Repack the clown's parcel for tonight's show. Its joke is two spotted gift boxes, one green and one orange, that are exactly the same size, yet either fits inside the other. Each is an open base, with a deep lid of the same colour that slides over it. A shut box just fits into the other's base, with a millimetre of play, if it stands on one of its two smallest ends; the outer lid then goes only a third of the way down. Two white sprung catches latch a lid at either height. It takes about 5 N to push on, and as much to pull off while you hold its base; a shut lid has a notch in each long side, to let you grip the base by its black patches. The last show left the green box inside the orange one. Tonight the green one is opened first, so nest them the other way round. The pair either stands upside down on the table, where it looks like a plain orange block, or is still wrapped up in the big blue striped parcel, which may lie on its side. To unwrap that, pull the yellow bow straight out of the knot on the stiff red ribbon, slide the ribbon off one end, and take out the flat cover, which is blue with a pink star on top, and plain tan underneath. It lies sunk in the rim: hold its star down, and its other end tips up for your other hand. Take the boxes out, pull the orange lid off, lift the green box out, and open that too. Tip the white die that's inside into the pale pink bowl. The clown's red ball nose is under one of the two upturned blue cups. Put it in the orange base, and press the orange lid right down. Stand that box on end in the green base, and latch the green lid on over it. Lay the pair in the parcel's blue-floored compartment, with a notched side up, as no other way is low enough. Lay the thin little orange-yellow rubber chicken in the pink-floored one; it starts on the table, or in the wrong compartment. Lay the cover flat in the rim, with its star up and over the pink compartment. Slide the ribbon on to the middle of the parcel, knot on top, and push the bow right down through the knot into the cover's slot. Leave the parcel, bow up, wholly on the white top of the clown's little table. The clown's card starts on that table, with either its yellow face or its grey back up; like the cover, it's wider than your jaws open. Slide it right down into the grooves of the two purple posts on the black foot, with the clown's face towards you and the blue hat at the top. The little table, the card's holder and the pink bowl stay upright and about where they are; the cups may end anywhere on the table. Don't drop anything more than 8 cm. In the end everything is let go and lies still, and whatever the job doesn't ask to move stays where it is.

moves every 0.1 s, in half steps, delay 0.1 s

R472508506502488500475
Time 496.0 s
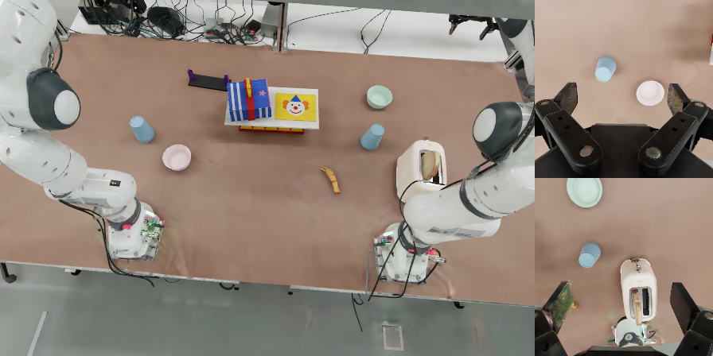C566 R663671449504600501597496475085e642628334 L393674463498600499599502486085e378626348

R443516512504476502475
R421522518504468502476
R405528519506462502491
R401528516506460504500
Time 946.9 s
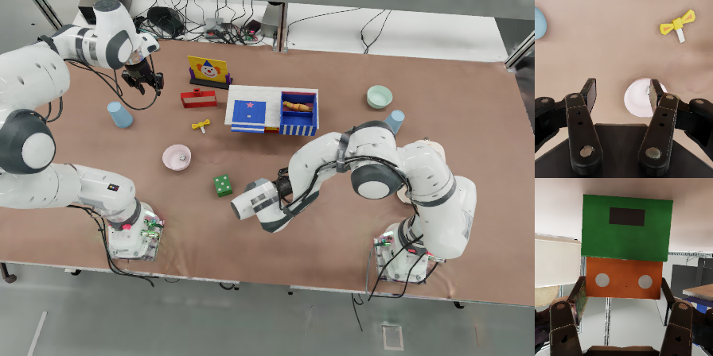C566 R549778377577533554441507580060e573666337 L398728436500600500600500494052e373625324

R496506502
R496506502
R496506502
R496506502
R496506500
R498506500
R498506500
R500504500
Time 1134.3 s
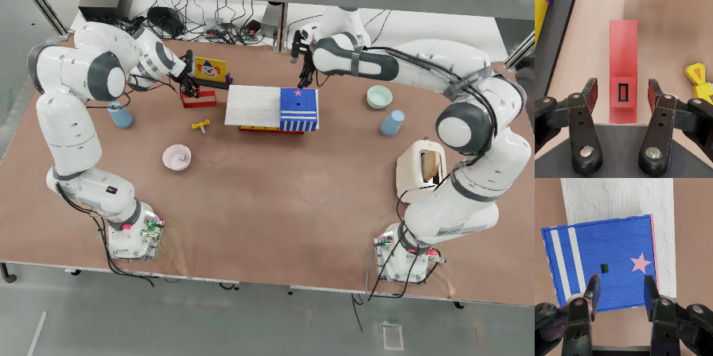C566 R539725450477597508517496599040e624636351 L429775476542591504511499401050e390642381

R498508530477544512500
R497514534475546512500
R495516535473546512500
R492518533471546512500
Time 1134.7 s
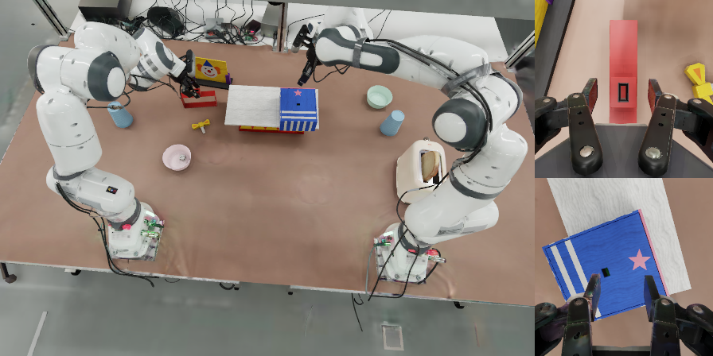C566 R540726454473596502538509592040e624638354 L429775476542591504511499401050e390642381

R492516533471546512500
R492518533469544512500
R492520533467544513500
R493522535465542511500
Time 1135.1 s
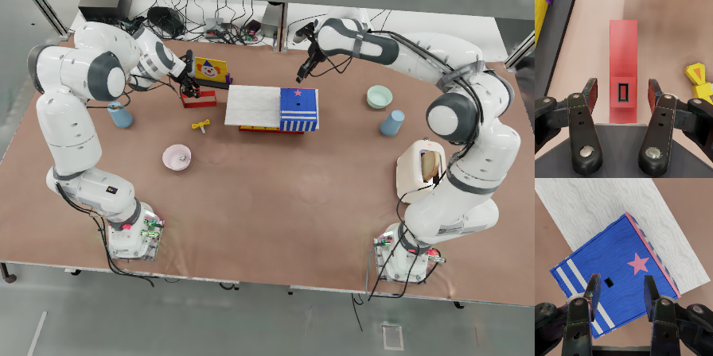C566 R540728457467594495558525578040e624642360 L429775476542591504511499401050e390642381

R495524535465542511500
R495526535463540511500
R495528535463540511500
R495528535461538511500
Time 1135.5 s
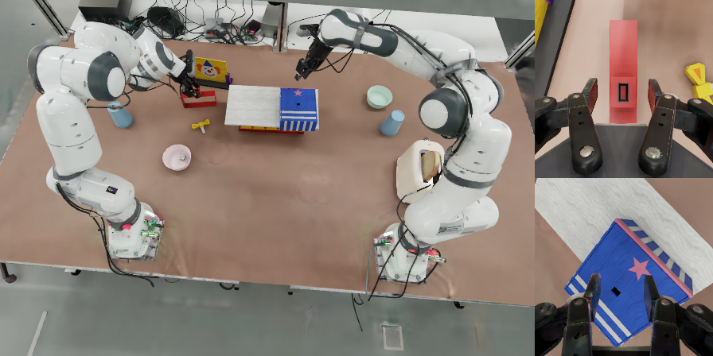C566 R540732461460590486571541558040e624647367 L429775476542591504511499401050e390642381

R495530537459538511500
R497530536459536511500
R499532538457536511500
R499534538457536513500
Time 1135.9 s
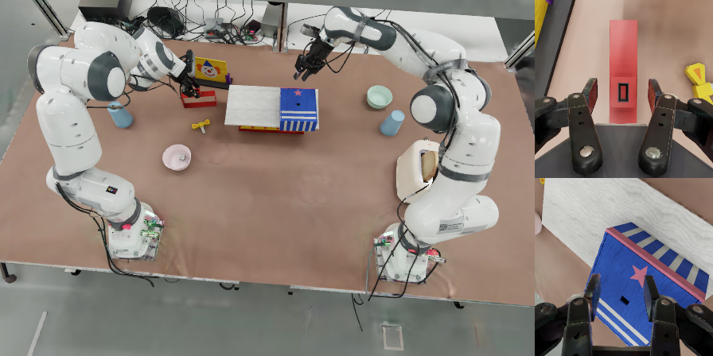C566 R539736464452584476578553534040e623655374 L429775476542591504511499401050e390642381

R501536538457536513500
R501548536463532511500
R502562532467528511500
R500570524479518508500
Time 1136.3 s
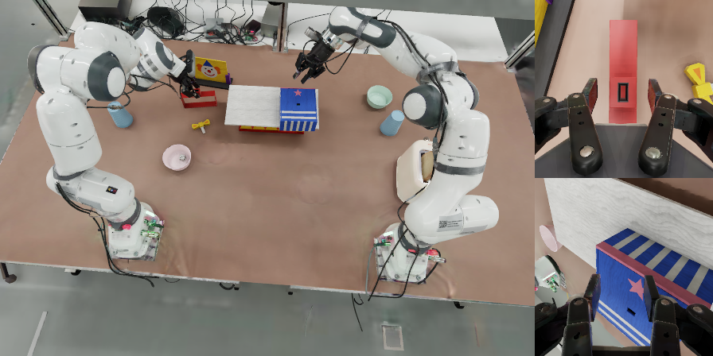C566 R539743468443576468578562508040e624665381 L429775476542591504511499401050e390642381

R501572516488510505500
R501550512494506502500
R501540508
R501532508
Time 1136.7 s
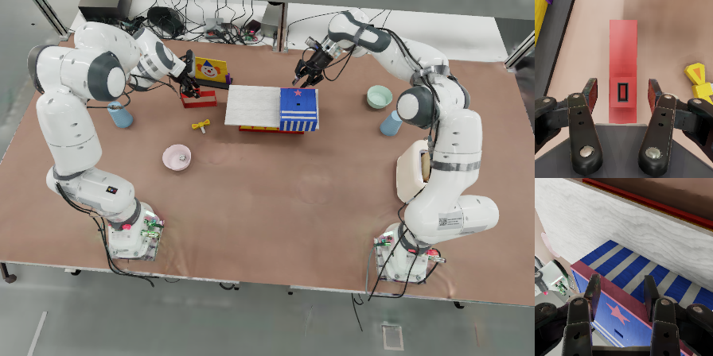C566 R539753468441572465577563500040e624672385 L429775476542591504511499401050e390642381

R498526506
R500520496
R499514488
R501508482
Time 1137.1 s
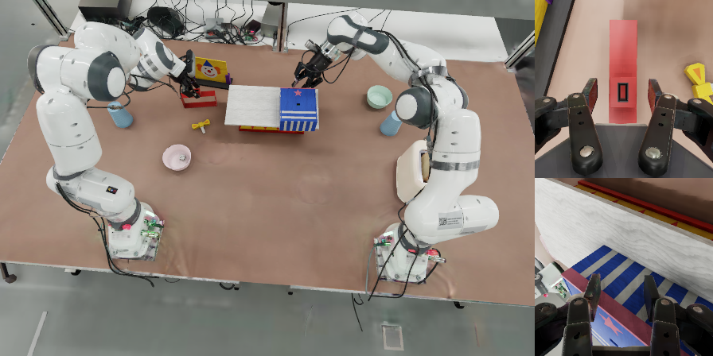C566 R538757468440572465577563498040e624673386 L429775476542591504511499401050e390642381

R505504484
R506498479
R508496475
R510494469
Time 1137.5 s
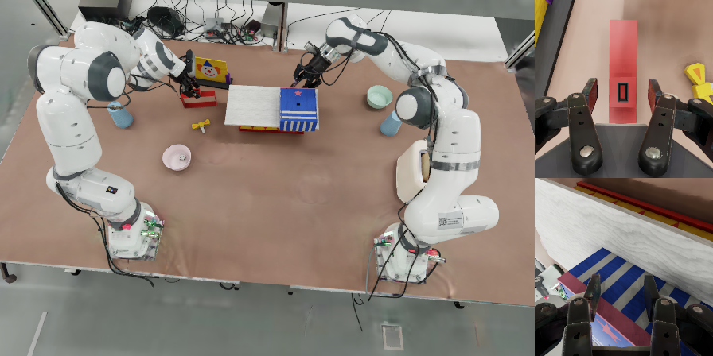C566 R538758468440572466577563497040e624673385 L429775476542591504511499401050e390642381

R509494465
R512496467
R512496471
R512496477
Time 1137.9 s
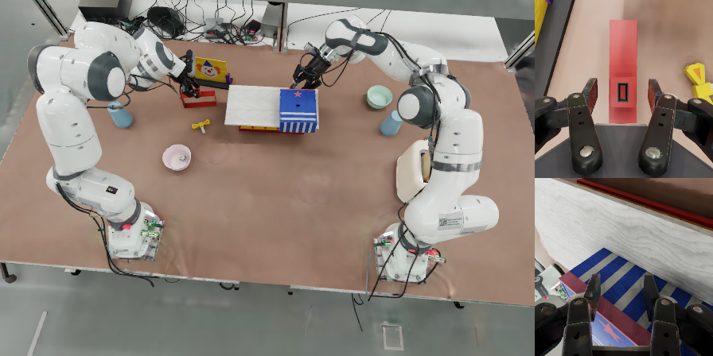C566 R537758466440572466577563497040e624670384 L429775476542591504511499401050e390642381

R512498479
R513498481
R513498483
R513498483
R513498483
R513498483
R513498483
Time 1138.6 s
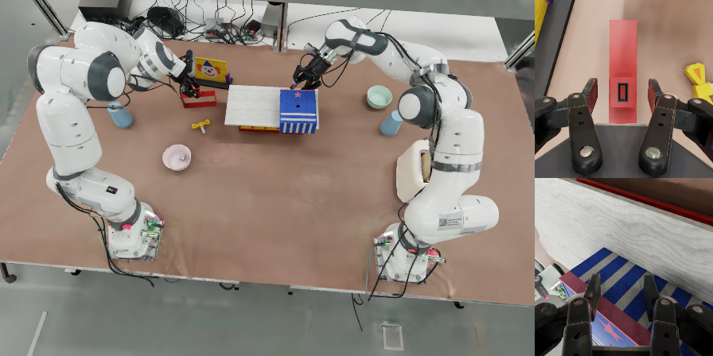C566 R537758465440572466577563498040e624669384 L429775476542591504511499401050e390642381

R513498483
R511500483
R507506483
R501508488
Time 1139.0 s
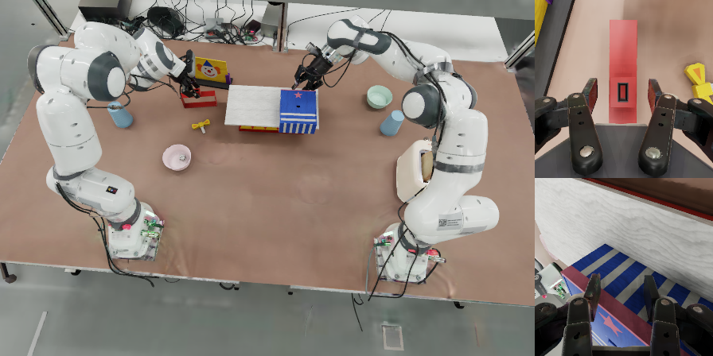C566 R539756464439572467577564499040e626667383 L429775476542591504511499401050e390642381

R499510492
R498508494
R496508496
R496508496
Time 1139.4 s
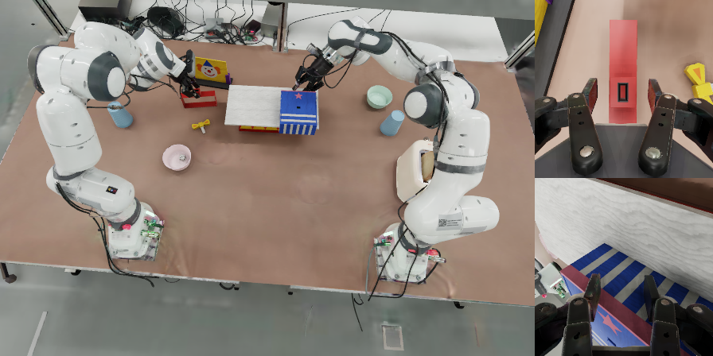C566 R539756463439572467577564499040e626666382 L429775476542591504511499401050e390642381

R496508496
R496508498
R496508496
R496508498
R496508498
R496508498
R496508498
R496508496 L500500500500500500460
R496508498 L500500500500500500460
R496508498 L500500500500500500460
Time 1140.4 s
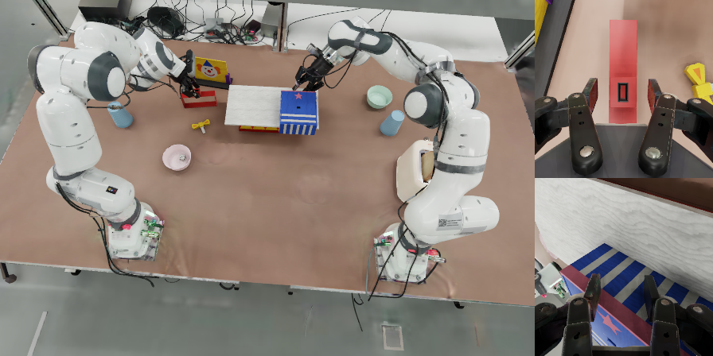C566 R539756463439572467577564499040e626666382 L429775476542591504511499401042e390642381

R496506498 L500500500500500500465
R496506498 L500500500500500500476
R496506498 L500500500500500500476
R496506498 L500500500500500500476
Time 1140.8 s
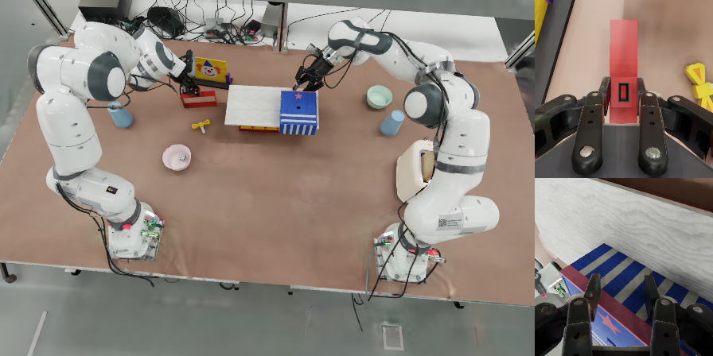C566 R539757463439572467577564499040e626666382 L429775476542591504511499401024e390642381

R496506498
R496506498
R496506500
R496506500
R496506500
R496506500
R496506500
R496504502
R498504502
R498504502
R498504502
R498504502
R498504502
R498504502
R498504504
R498502504
R498500506
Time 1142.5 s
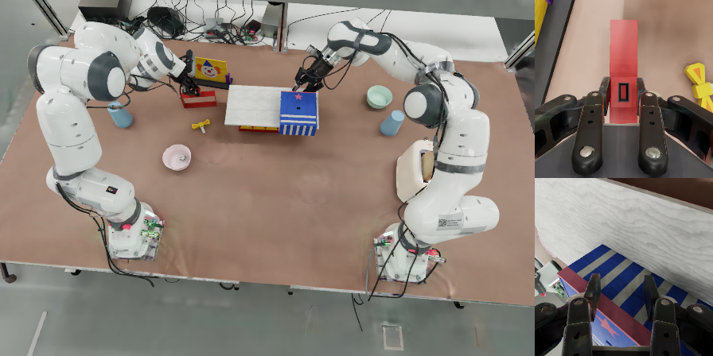C566 R539757462439572466577564499040e626666382 L429775476542591504511499401024e390642381

R498498506
R498498506
R498498506
R498498506
R498498506
R498498506
R498498506
R498498506
R500498506
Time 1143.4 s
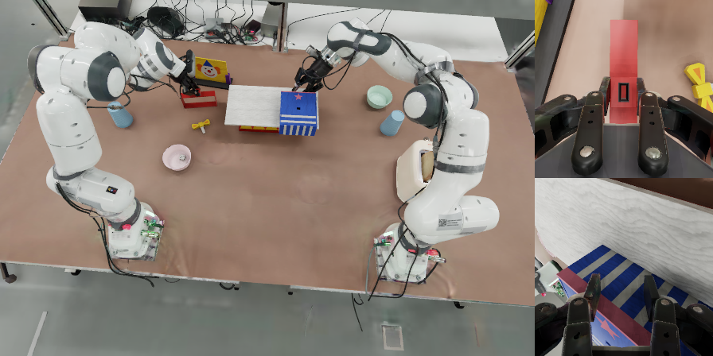C566 R539758462439572466577564499040e626666382 L429775476542591504511499401024e390642381

R502498506
R502498506
R504500506
R502500504
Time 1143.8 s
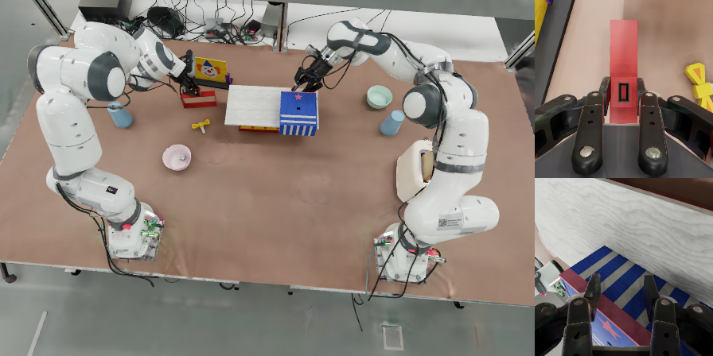C566 R538757463439572466577564499040e626667383 L429775476542591504511499401024e390642381

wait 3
L502460498
L504420496500502502490
L521382482501508508490
L537360461499516514490
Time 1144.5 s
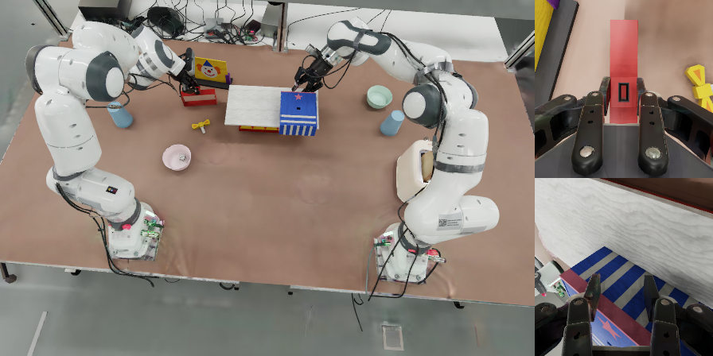C566 R538757463439572466577564499040e626667383 L429771477542591505510501400024e389641379

L558356441500522522490
L569362427500528526490
L570374420500530530490
L568380421500530530490
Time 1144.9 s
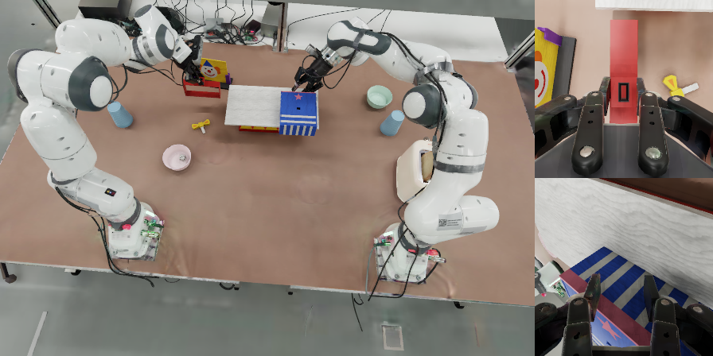C566 R539757463439572466577564499040e626667383 L439750471534594502496503400024e388634367

L565384427502528532490
L567384433502528532490
L573390436502526530490
L581396436504524530490
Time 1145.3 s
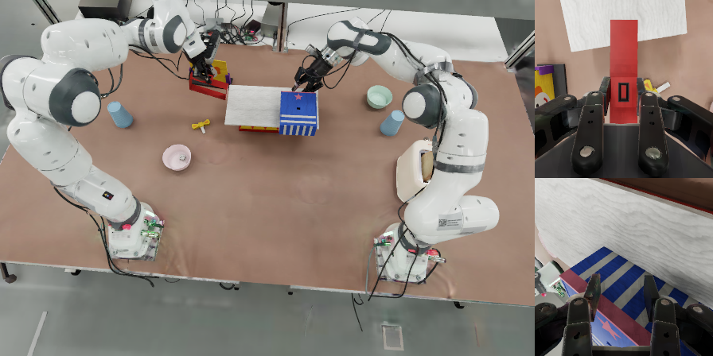C566 R539757463439572466577564499040e626667383 L451732458522598498478503403024e388629357

L576418444504520526490
L568436451504514522490
L561450459504510520490
L538466477503504516490
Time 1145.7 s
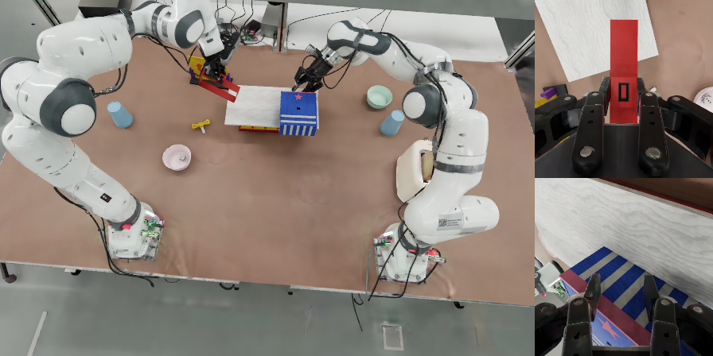C566 R539757463439572466577564499040e626667383 L465720447513599498465503406024e389628352

L538468477503502516490
L544470473503502516490
L556468466503504516490
L546472474505502514490
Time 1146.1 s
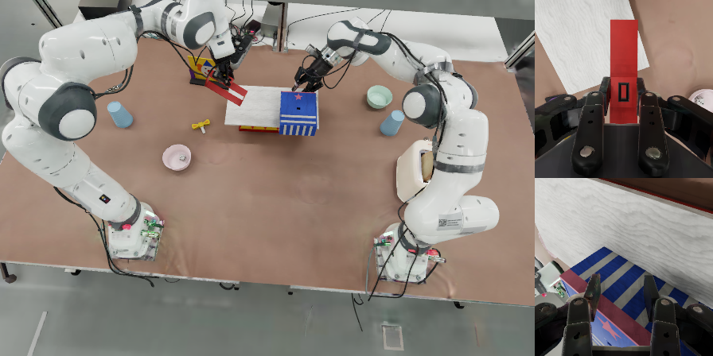C566 R539757463439572466577564499040e626667383 L473716440510600498460502408024e390628351

L552478476505500512490
L554484476505498512490
L562486469503496512490
L553488480503496510490
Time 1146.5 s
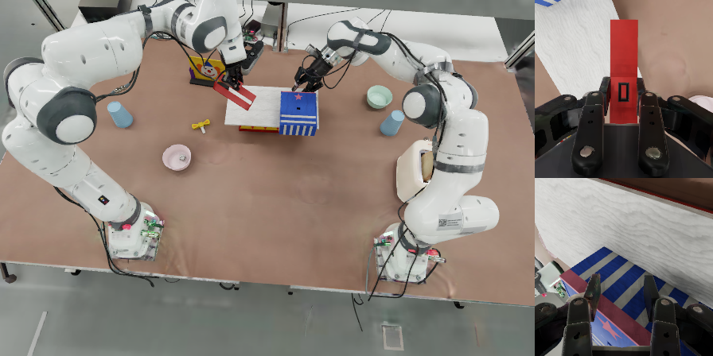C566 R539757463439572466577564499040e626667383 L481713432508600498457502410024e392628350

L559496480505494508490
L563504481504490506490
L572508474504490504490
L563508487504490504490
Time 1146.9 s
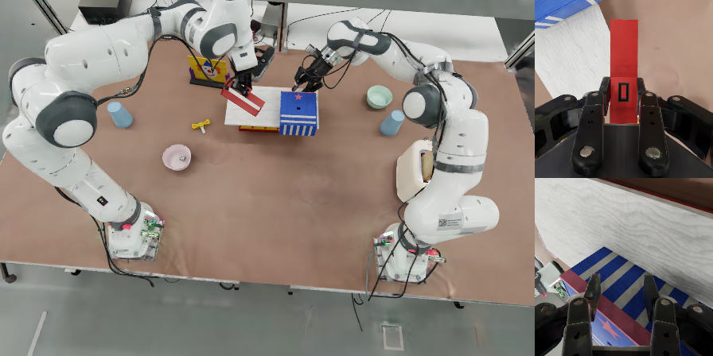C566 R539757463439572466577564499040e626667383 L489712424508600498457502410024e393628349

L571512487506488502490
L575518486506486500490
L583522480506484496490
L569520487506486498490
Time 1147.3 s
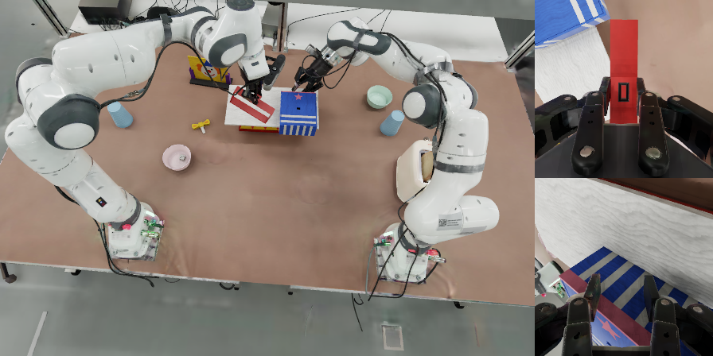C566 R539757463439572466577564499040e626667383 L498713418510600499460503409024e395629349

L569528485506484496490
L569536483508482493490
L576544476509480491490
L561540481508484493490
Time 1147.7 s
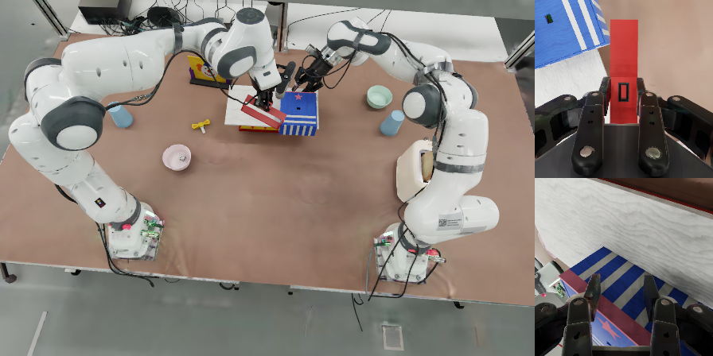C566 R539757463439572466577564499040e626667383 L508716412515599501465506407024e398629349

L557548480510482493490
L557554484511478491490
L563562479513476487490
L551554484509480491490
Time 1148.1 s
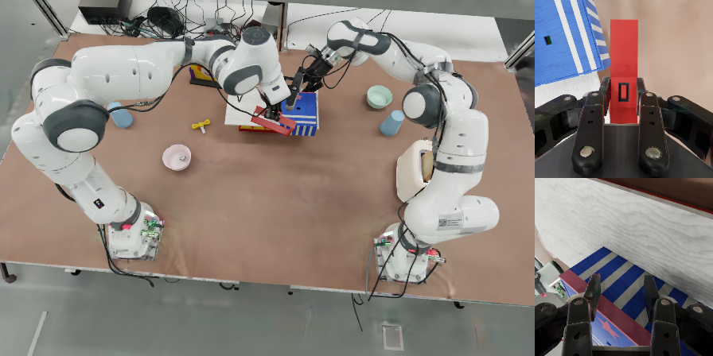C566 R539757463439572466577564499040e626667383 L517722406521598505472511405024e400630348

L551558480509480489490
L553560482511478487490
L561568479513474485490
L551560482509480489490
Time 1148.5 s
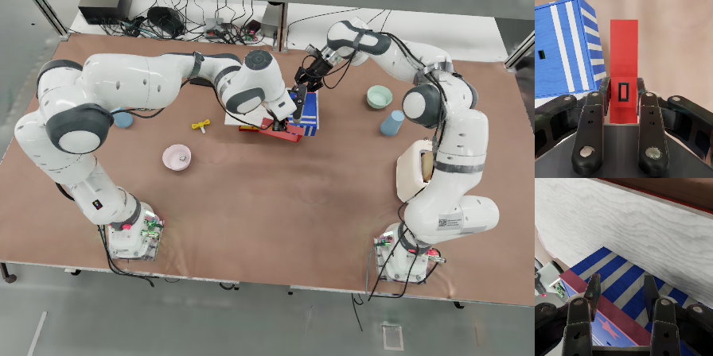C566 R539757463439572466577564499040e626667383 L524729402527596511482516403024e402631348

L554562478509480487490
L559562480511478485490
L562568477513476483490
L553560480509480485490
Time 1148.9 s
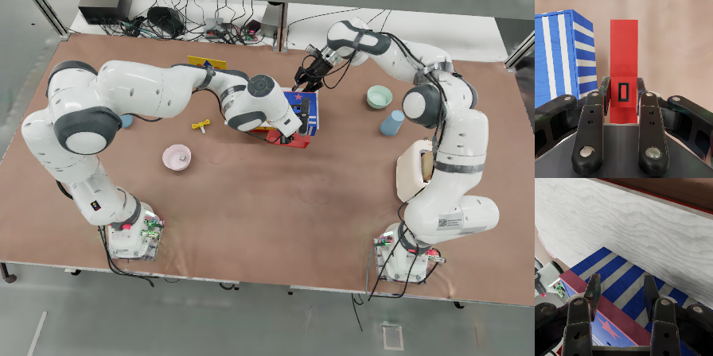C566 R539757463439572466577564499040e626667383 L530738397532593518492522403024e406632349

L553558488507482487490
L550552500507482487490
L549546506507482487490
L547542506507484489490
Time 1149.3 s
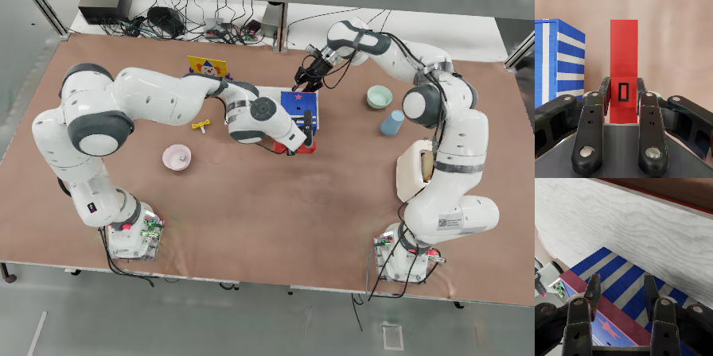C566 R539757463439572466577564499040e626667383 L536745393537590524502525403024e411635350

L541534507505488492490
L535522517506492494490
L532512528504494496490
L529508536504496498490
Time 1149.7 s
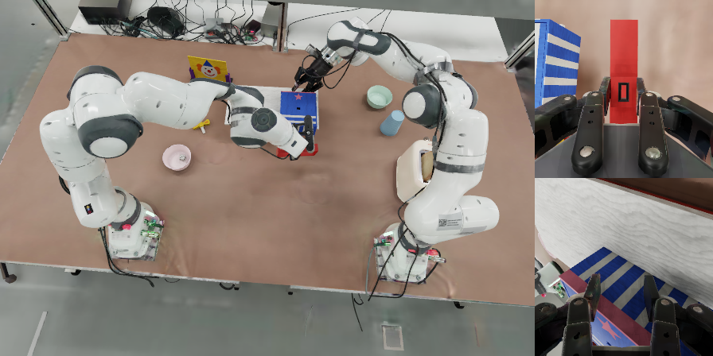C566 R539757463439572466577564499040e626667383 L538750392539588527507526404024e415637350

L529506538
L527508536
L527510536
L525512532
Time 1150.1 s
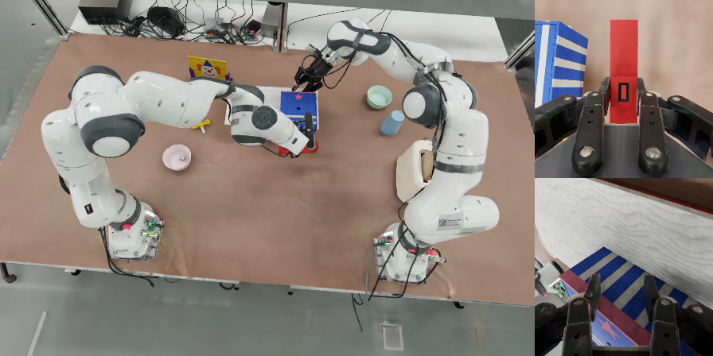C566 R539757463439572466577564499040e626667383 L539749395539588528508527404024e415637350

L524512528
L524510522
L523510518
L523510518
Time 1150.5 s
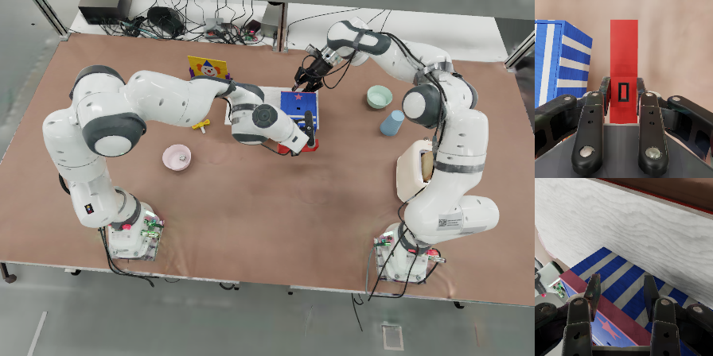C566 R539757463439572466577564499040e626667383 L539749396539588528509527404024e416638351

L523510518
L523510518
L523510518
L523510518
L521510516
L517508511
L508504505
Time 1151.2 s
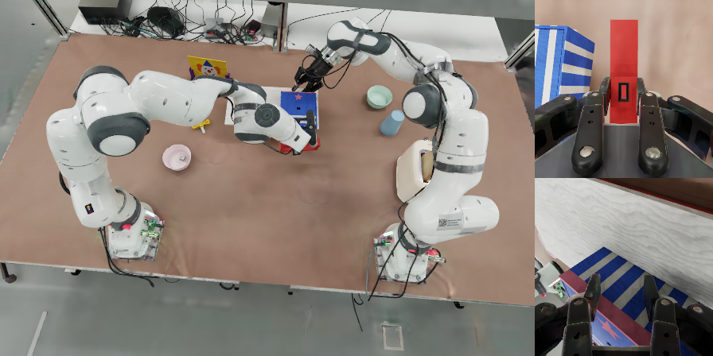C566 R539757463439572466577564499040e626667383 L541750398539587528509527404024e418639352

hold
L498496498
L496494498
L494494498
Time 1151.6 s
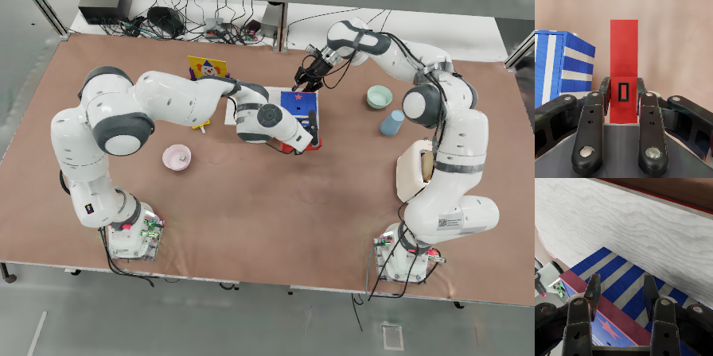C566 R539757463439572466577564499040e626667383 L542751399539587529508528404024e419640353

L494494496
L494494496
L494494496
L494494496
L494494496
L494494496
L494494496
L494494496
L494494498
L492494499
L492494499
L492494499
L492494499
L492494499
L492496499
L492496499
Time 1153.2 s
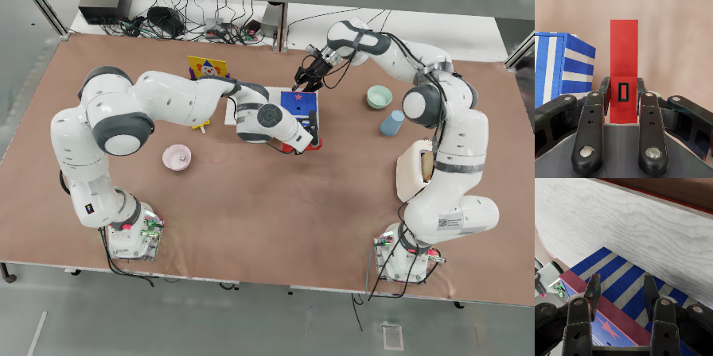C566 R539757463439572466577564499040e626667383 L543751399540587529508528404024e419640353

L492498497
L492500497
L492502497
L492502497
L492502497
L492500497
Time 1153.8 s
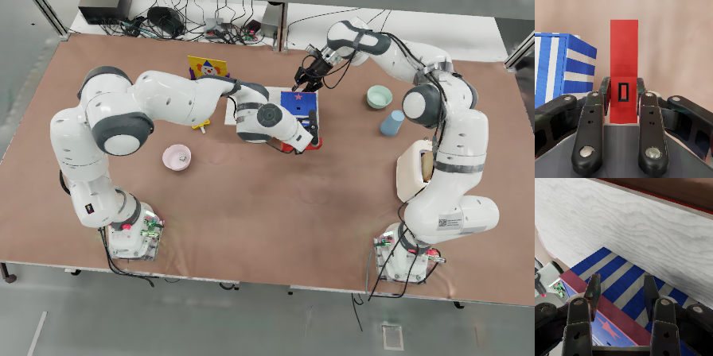C566 R539757463439572466577564499040e626667383 L543751399540587529508528404024e419640353

L494500496
L494500496
L494500498
L496500498
L496500506
L499498516500498500490
L500498524
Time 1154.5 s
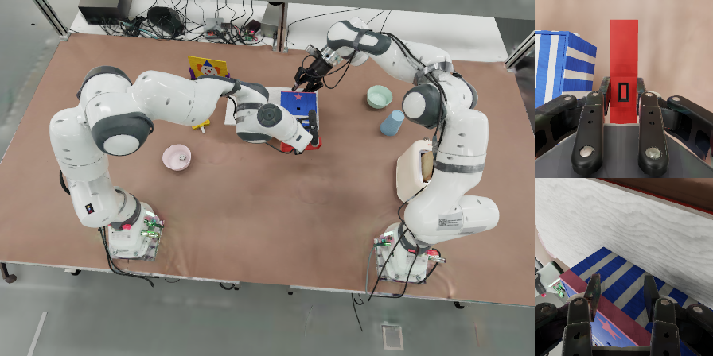C566 R539757463439572466577564499040e626667383 L542751399539587529509528404024e419640353

L502498528498498500490
L506498530
L508498529
L512498531
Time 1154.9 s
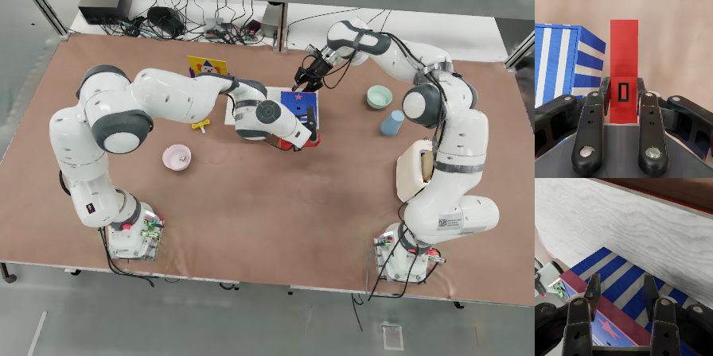C566 R539757463439572466577564499040e626667383 L541750403539587530511528405024e418640354

L514500529
L516504521
L513506517
L509508513
